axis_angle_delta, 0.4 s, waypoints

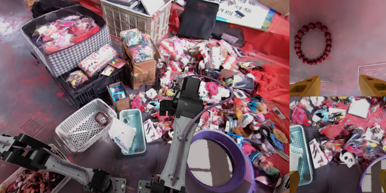R 276 -168 313, 48 1 -88, 3 -100 1, 94. L 111 574 88, 20 -8 -98, 52 86 4, 46. Camera -100 -50 936, 57 3 -82, 9 -100 2

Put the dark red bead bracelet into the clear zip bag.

left position: -0.8 -0.7 -2.5; rotation: -0.77 0.08 0.63 7.2; gripper: 4.5
